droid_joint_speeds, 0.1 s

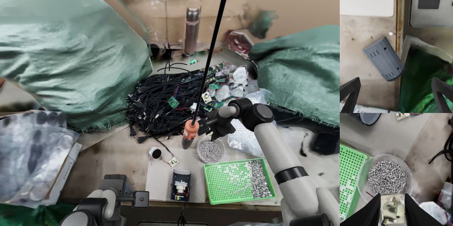R joints -51 18 -35 -53 -22 -14 -95, 540 -131 131, -26 23 -94, 87 47 -13, 29. L joints -55 73 -74 -141 -6 58 -58, 309 184 153, 1 1 -100, -100 -2 -1, 89. Camera 296 8 788, 46 3 -89, 3 -100 -2

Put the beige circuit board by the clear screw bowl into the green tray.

[0.00, 0.03, -0.03, -0.04, 0.03, -0.01, 0.01, 0.74, 0.00, 0.00, 0.00, 0.00, 0.00, 0.00, 0.00, 0.01]
